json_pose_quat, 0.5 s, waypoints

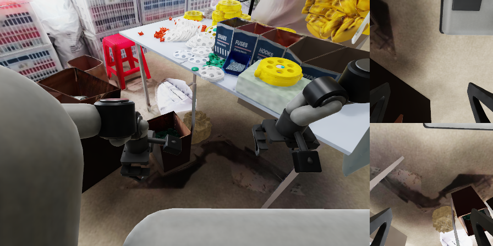R 347 -178 66, 1 -1 -100, -2 100 -1, 89. L 338 180 10, -3 0 -100, -100 -1 3, 89. Base. Camera 62 62 468, 70 0 -72, 0 -100 0
{"right": {"position": [0.347, -0.178, 0.066], "rotation": [0.006, -0.010, 1.000, -0.005], "gripper": 0.089}, "left": {"position": [0.338, 0.180, 0.010], "rotation": [0.012, 0.710, -0.704, -0.012], "gripper": 0.089}, "base": [0.000, 0.000, 0.000]}

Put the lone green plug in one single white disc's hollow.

{"base": [0.015, 0.002, 0.004]}
